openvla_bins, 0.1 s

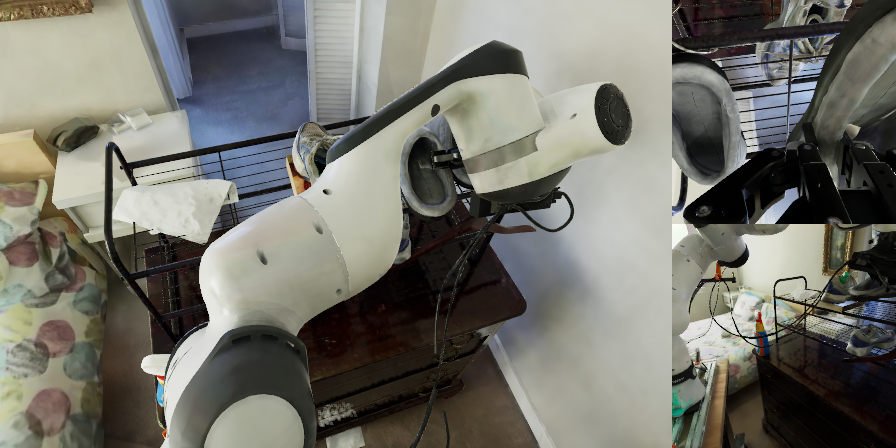R 194 -111 787, -30 2 95, -94 14 -30, 17. Camera 997, 1 -59 -81

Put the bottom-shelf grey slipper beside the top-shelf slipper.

127 120 136 130 128 128 0
